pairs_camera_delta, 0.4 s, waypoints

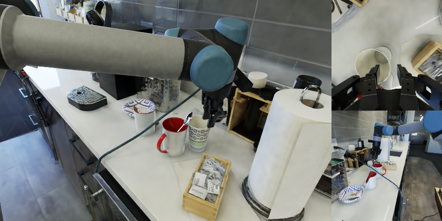R 138 26 684, -6 76 65, 22 65 -73, 32. Camera 528, 2 -86 -52

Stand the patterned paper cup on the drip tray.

position x=-12 y=+33 z=+21 rotation rx=+0.1 ry=+0.0 rz=+0.0 grip=+1
